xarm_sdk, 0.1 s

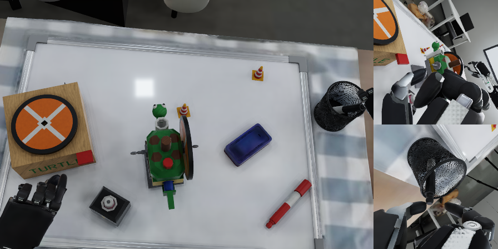R 564 -330 124, 66 0 -75, 51 73 45, 26, tips 16 21 147, -1 69 141, -6 41 89, -15 37 86, -37 37 81. L 301 245 180, 79 -55 -26, -10 -54 84, 27, tips 41 21 135, 56 71 124, 45 47 85, 53 47 79, 68 35 63. Camera 133 65 881, 39 -3 -92, 12 -99 8
right.set_servo_cartesian([564.1, -329.9, 124.0, 148.7, 29.0, 128.6])
right.set_gripper_position(230)
right.move_thumb(16.3, 21.3, 146.7)
right.move_index(-1.4, 69.3, 140.8)
right.move_middle(-6.1, 40.5, 88.6)
right.move_ring(-15.4, 37.3, 86.3)
right.move_little(-36.8, 36.7, 81.1)
left.set_servo_cartesian([301.3, 245.4, 179.5, 107.1, -28.8, 46.7])
left.set_gripper_position(235)
left.move_thumb(41.3, 21.1, 135.1)
left.move_index(55.8, 70.6, 123.8)
left.move_middle(44.6, 46.7, 84.6)
left.move_ring(53.3, 46.9, 79.3)
left.move_little(67.7, 35.2, 62.5)

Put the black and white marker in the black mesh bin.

right.set_servo_cartesian([564.0, -330.4, 125.5, 148.7, 29.1, 128.7])
right.set_gripper_position(276)
right.move_thumb(16.3, 21.4, 146.7)
right.move_index(-1.3, 68.6, 140.5)
left.set_gripper_position(278)
left.move_thumb(41.1, 21.9, 135.0)
left.move_index(55.8, 70.4, 123.7)
